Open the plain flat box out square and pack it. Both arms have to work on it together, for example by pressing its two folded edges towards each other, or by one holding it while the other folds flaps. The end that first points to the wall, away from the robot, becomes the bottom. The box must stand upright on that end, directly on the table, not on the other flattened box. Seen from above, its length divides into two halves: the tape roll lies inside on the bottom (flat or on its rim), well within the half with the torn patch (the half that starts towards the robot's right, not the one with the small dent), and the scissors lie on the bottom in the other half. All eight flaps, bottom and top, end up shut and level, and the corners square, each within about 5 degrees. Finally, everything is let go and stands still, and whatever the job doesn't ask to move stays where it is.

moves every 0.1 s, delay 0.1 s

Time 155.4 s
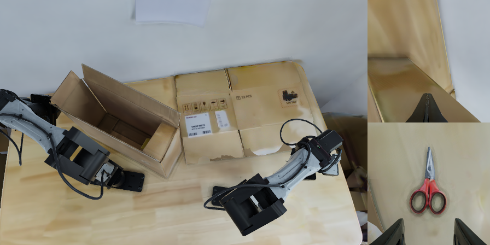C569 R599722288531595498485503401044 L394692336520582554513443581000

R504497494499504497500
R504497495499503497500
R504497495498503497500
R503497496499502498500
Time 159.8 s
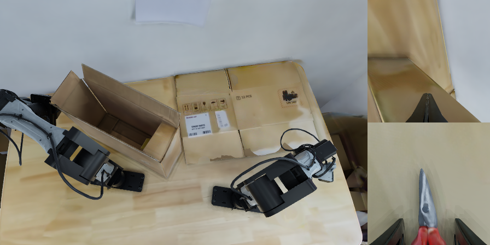C569 R607743287534594495479503402044 L394692336520582554513443581000

R499505501
R498506500
R500500500500500500500
R500500500
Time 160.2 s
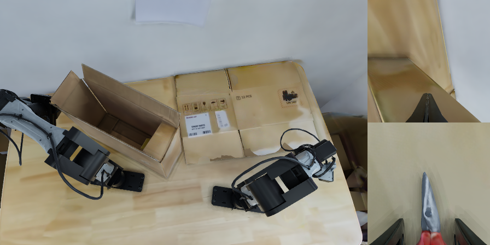C569 R608743287535593496479504402044 L394692336520582554513443581000

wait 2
R498500499
R496500498
R496500498500500500460
R496500498500500500460
R496500499500500500480
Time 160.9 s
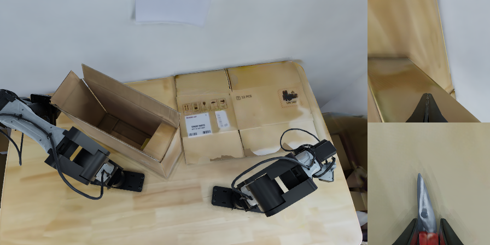C569 R608743287536593496479504402014 L394692336520582554513443581000

R496500499500500500487
R497500499500500500487
R497500499500500501487
hold
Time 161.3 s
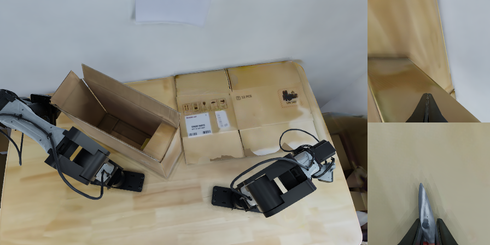C569 R607743287536593496479504402014 L394692336520582554513443581000

hold
hold
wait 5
R501489501
R501479501
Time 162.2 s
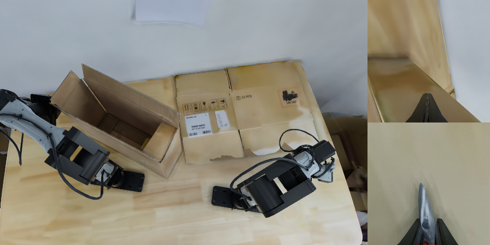C569 R606743286534594495479503402014 L394692336520582554513443581000

R505480503
R515481508503500494490
R516485508503501494490
R515487507502501495490
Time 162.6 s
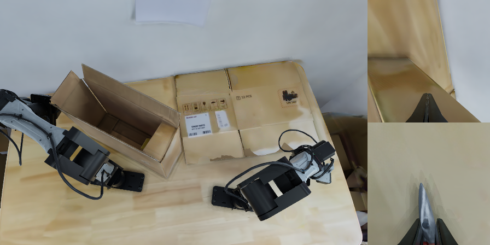C569 R603741285531595494479501402014 L394692336520582554513443581000

R515487507502501495490
R515487506502500495490
R511491504502500496490
R506495502
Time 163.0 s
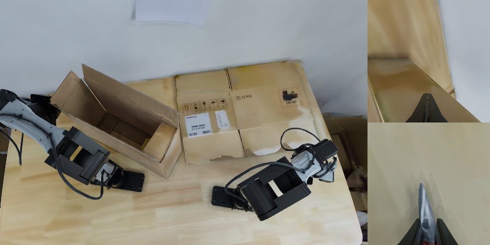C569 R606739287533594495479503402014 L394692336520582554513443581000

R504497501
R504497501
R503498501
R502499501
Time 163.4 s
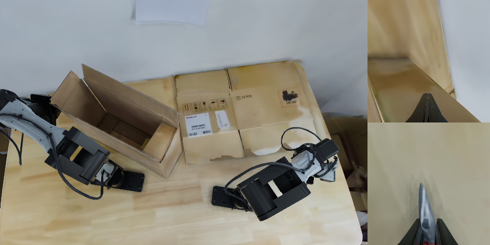C569 R607739287534594496479504402014 L394692336520582554513443581000

hold
hold
hold
R506481516502494496490
R511463533505488492490
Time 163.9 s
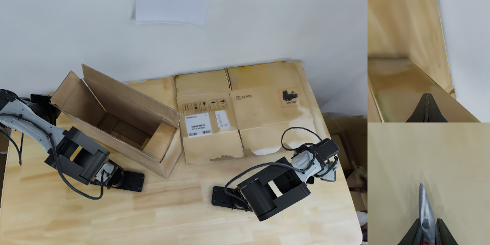C569 R607737288536593497479505402014 L394692336520582554513443581000

R510448546507482489490
R504445550507479489490
R493448549506477491490
R487449548505476492490
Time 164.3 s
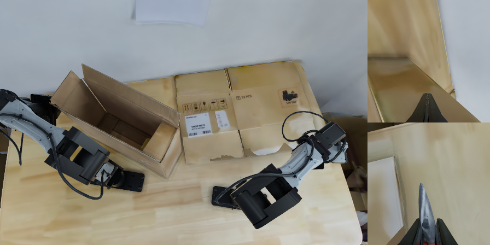C569 R612719304548586514501515401014 L394692336520582554513443581000

R479449546505475492490
R474448545506475492490
R466450543506474493490
R462451541505473493490
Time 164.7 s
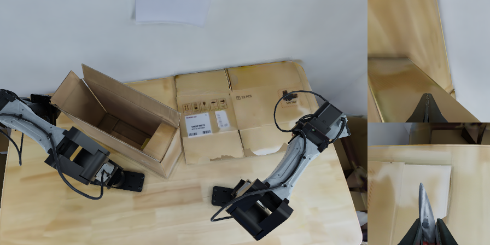C569 R605700319551579534529522407014 L394692336520582554513443581000

R455454536504472494490
R451455533504471494490
R445457528504470494490
R441459525504469494490
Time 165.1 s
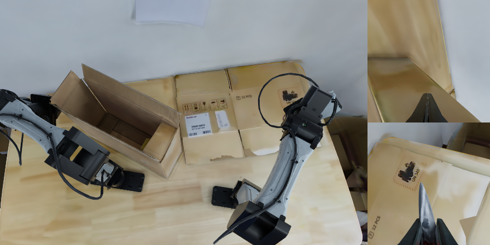C569 R591683330544572554557524422014 L394692336520582554513443581000

R436464518503468495490
R434467514502467495490
R431472508501466495490
R429475504500465495490
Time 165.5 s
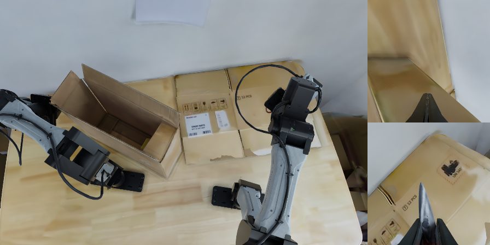C569 R570670335526566570582523448014 L394692336520582554513443581000

R427479496500463495490
R428481491500462495490
R428483482500461495490
R428485477500460494490
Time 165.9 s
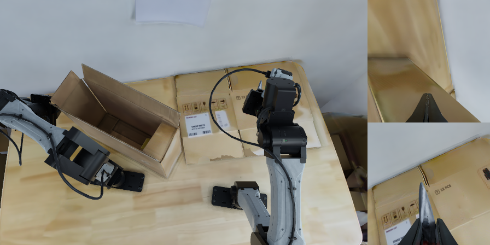C569 R547662333499564577597519485014 L394692336520582554513443581000

R430488470500459494490
R434490465500459494490
R439493459499459494490
R442495454499459494490
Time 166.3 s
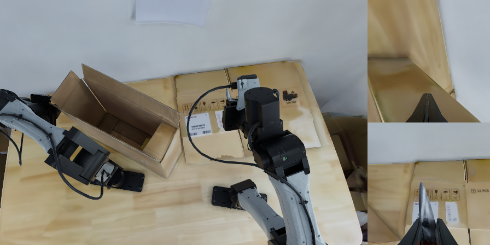C569 R525657322469564571595513530014 L394692336520582554513443581000

R448497450500458493490
R454499446500458493490
R461504444499458492490
R466506442499458492490
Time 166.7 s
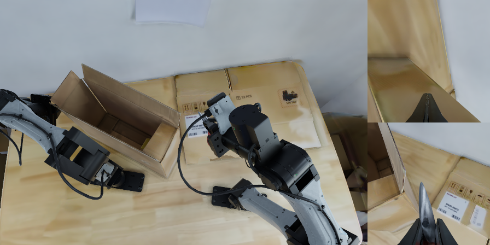C569 R510655305444566551572507569014 L394692336520582554513443581000

R478505461500472495490
R489504480500485497490
R496504493499494498490
R497505496498496498490
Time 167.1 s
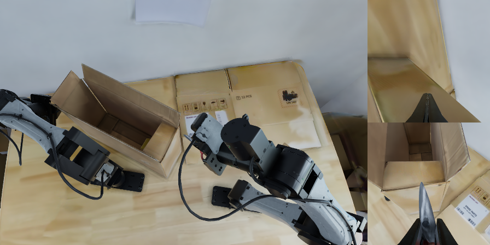C569 R506655296436567539555504584014 L394692336520582554513443581000

R497504496498497498490
R497505496498497498490
R498504498498498498490
R498504499
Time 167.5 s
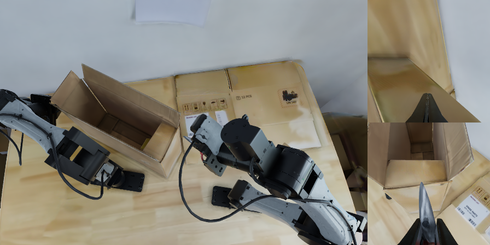C569 R506655295436567537553504585014 L394692336520582554513443581000

R498503500
R498502500
hold
hold
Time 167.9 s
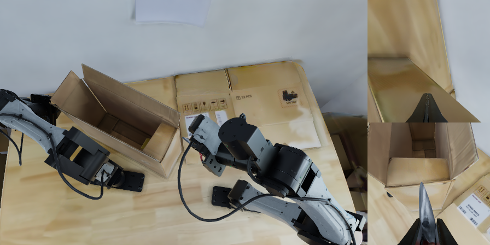C569 R505656295436569536552504585014 L394692336520582554513443581000

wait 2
R487499507
R474498514500499499490
R463498520499499499490
R473500516
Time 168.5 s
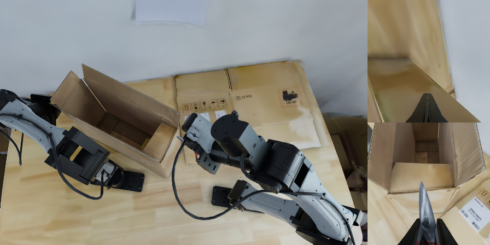C569 R498655298436570533549504587014 L394692336520582554513443581000

R474500515500500500490
R471498516500500501490
R464496519501500501490
R475498514
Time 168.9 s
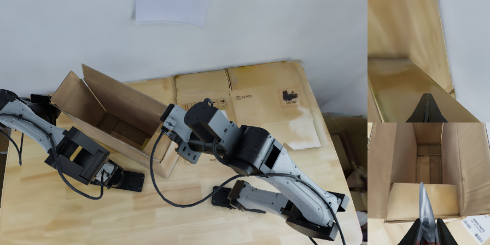C569 R487656303437571530547504588014 L394692336520582554513443581000

R474502515500501500490
R472503518500502499490
R466502521500501500490
R476503517
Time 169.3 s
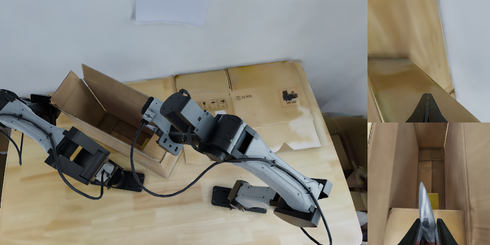C569 R477659308439574528546505589014 L394692336520582554513443581000

R476503517500502499490
R472500518
R465502522501502500490
R475504517
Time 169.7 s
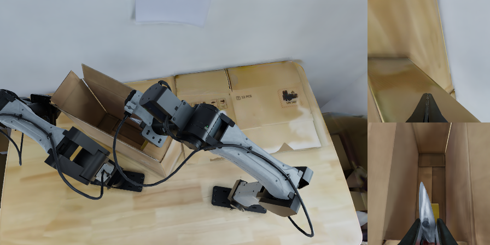C569 R467661313440576526545505589014 L394692336520582554513443581000

R476507517500503499490
R474508519500503499490
R468513522500503499490
R477512517500503498490
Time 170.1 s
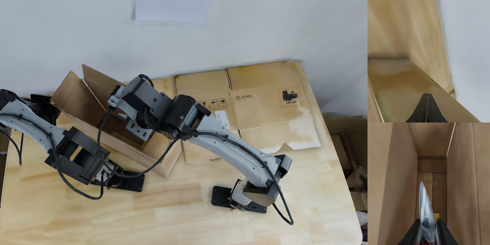C569 R458665318443578525545505589014 L394692336520582554513443581000

R480517515500503498490
R481518515500503498490
R477525517499503497490
R483521514499503497490
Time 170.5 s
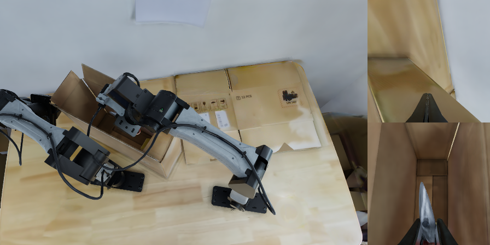C569 R451673321446581523546505589014 L394692336520582554513443581000

R483523514499503497490
R482522514500503498490
R478528516500503497490
R485524512500503497490
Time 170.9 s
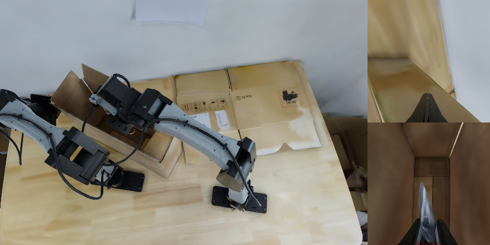C569 R445682325450584521546505589014 L394692336520582554513443581000

R486526512500503496490
R486527512500503496490
R484535514499503496490
R488528511499503496490
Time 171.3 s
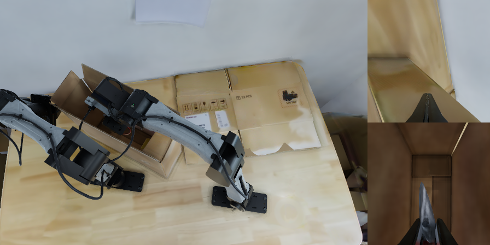C569 R440692327455587519546505588014 L394692336520582554513443581000

R491529510499503496490
R490530510499503496490
R488537511499503495490
R491530509499503496490
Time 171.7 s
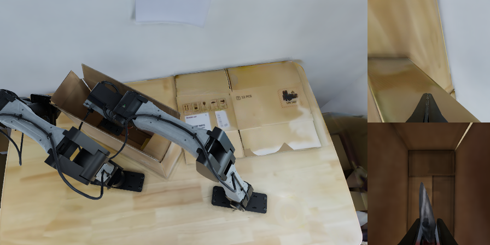C569 R437703329460590516547505588014 L394692336520582554513443581000

R492531508499502496490
R492530509500502496490
R491538509499502495490
R494532508499502496490
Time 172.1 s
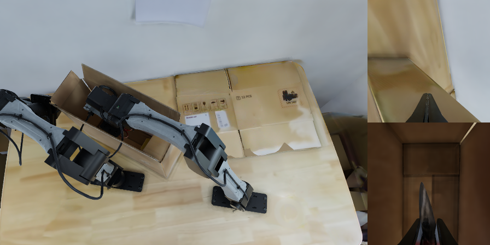C569 R435714330465593513547505588014 L394692336520582554513443581000

R494532507500502496490
R493532508500502496490
R493537508499502495490
R494534507500502496490
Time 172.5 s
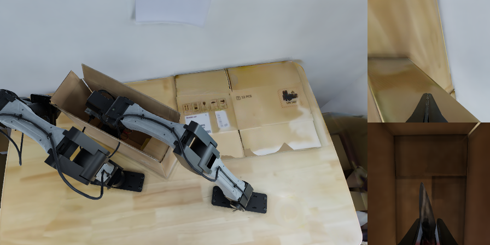C569 R434725331470595510548505588014 L394692336520582554513443581000

R496527506501502498490
R497520506
R500521504501502498490
R505523501500502496490
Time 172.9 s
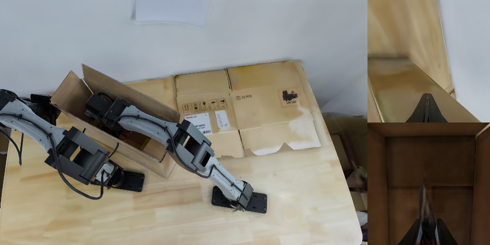C569 R431729332468594512548505588014 L394692336520582554513443581000

R507527500499502495490
R507525500499502496490
R507525500500502496490
R507526500499502495490
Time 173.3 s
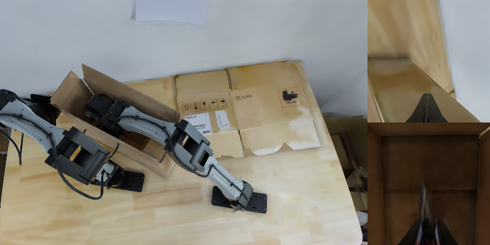C569 R430732332469594511548505588014 L394692336520582554513443581000

R507526500499502495490
R507525500499502495490
R506521500500502496490
R506517500500502497490
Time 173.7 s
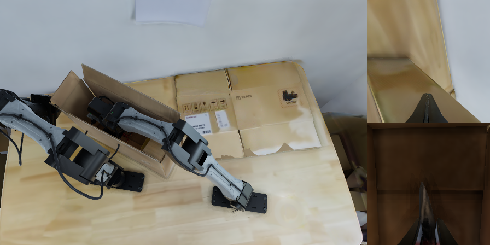C569 R431736332470595510548505588014 L394692336520582554513443581000

R507516500500502497490
R508516500500502496490
R508515500500502496490
R507514500500502497490
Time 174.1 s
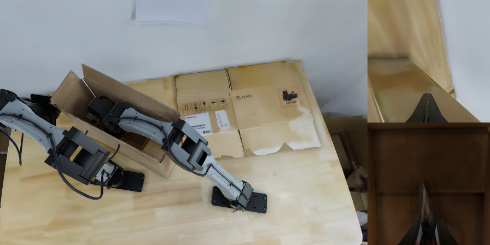C569 R430736332470595510548505588014 L394692336520582554513443581000

R507514500500502497490
R506512500500502497490
R504508500
R502504501
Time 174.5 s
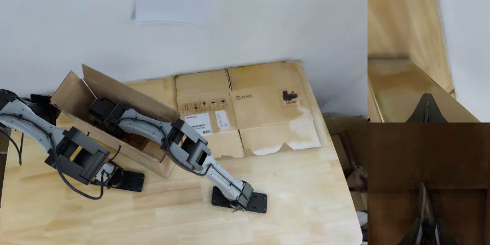C569 R432739332473596511549504587014 L394692336520582554513443581000

R501502500
hold
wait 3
R502501498
R505503497
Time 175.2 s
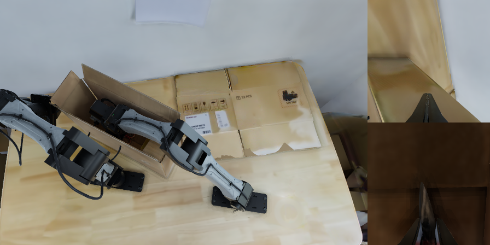C569 R432740332473596511549504587014 L394692336520582554513443581000

R507502496
R506496497
R504497498
R504500498
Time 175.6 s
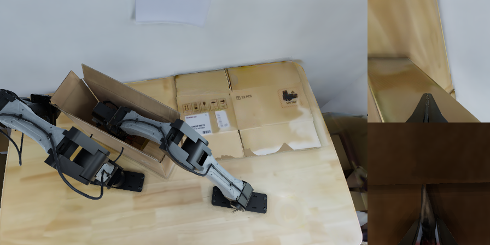C569 R434743332473596511549504587014 L394692336520582554513443581000

R504500498
R504500498
R504500498
R504500498
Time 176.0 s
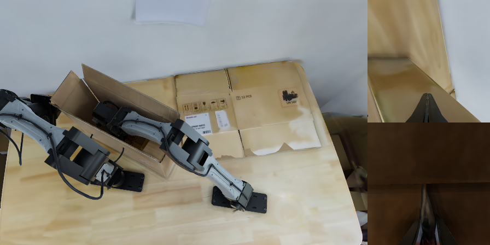C569 R434743332472595512549504587014 L394692336520582554513443581000

R504500498
R504500498499500499519
R504500498499500499519
R504500498499500499515
R505500500
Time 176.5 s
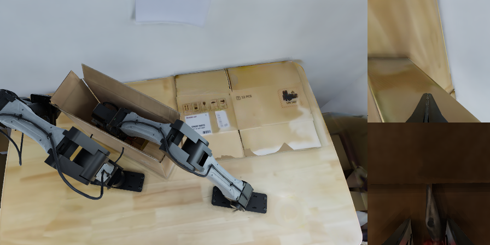C569 R433743331472595511549504587032 L394692336520582554513443581000

R505500500
R504500500
R504500500
R503500500
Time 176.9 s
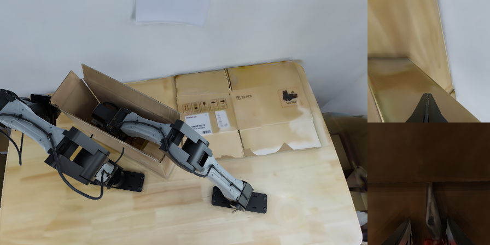C569 R433743331472595511549504587032 L394692336520582554513443581000

R502499501
hold
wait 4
R500487502
R498475502
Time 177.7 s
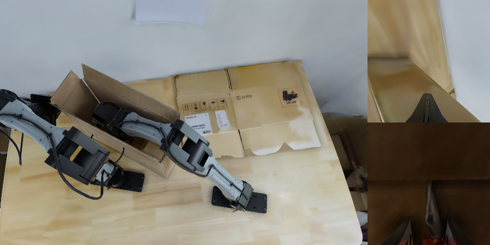C569 R435743330474596510549504587032 L394692336520582554513443581000

R495452503503500504500
R486429506506499511500
R483409506509499516468
R482395506511499519468
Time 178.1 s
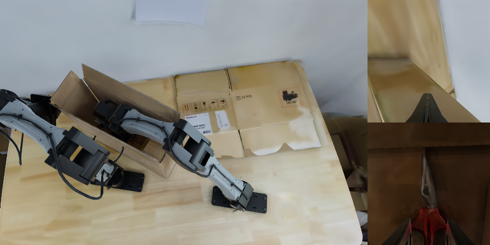C569 R440734329479598508550504587011 L394692336520582554513443581000

R487393503512499520490
R492399500512499520500
R497404497511499519500 L501479502504501500500
R501406495511499519500 L502458505508502501500
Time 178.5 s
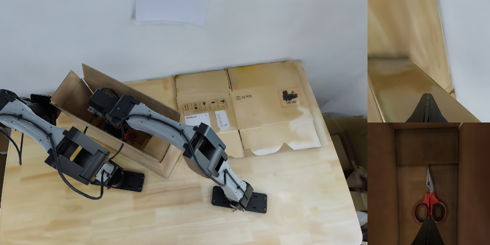C569 R440708329466593515549504587000 L394692336520582553512444582000

R501406495512499521500 L501444510510506507500
R502404495513499523500 L500443513510509512500
R503404495514499525500 L504452513506512515500
R502405495514499526500 L508458514503515517500
